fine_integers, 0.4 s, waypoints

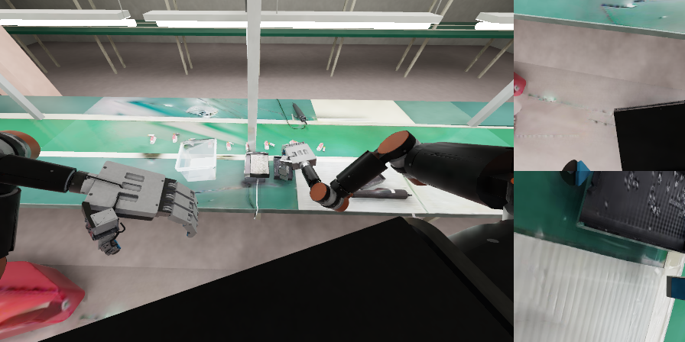R 616 -333 44, -7 -6 -100, -74 68 1, 113, tips -100 -37 149, -152 -186 136, -120 -198 136, -73 -188 139. L 367 204 269, 6 50 -86, 40 -81 -44, 134, tips -104 39 146, -151 196 132, -122 214 131, -90 226 131. Base. Head -17 49. Camera 128 -19 696, 62 -19 -76, -30 -95 0
61570,-33257,4420,12290,-27949,371,11253,-9987,-3684,14892,-15244,-18568,13648,-11988,-19809,13596,-7349,-18758,13929,36650,20447,26890,-25807,-5179,-2268,13443,-10353,3898,14637,-15117,19608,13245,-12198,21370,13097,-8967,22590,13117,0,0,0,-2979,8503

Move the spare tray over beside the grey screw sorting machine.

61608,-32992,2947,12210,-27983,399,10954,-9938,-3693,14890,-15249,-18575,13644,-11998,-19822,13591,-7345,-18751,13929,36629,20447,26866,-25808,-5174,-2261,13613,-10335,3934,14628,-15065,19530,13289,-12154,21299,13136,-8923,22512,13151,1,4,13,-2962,8486
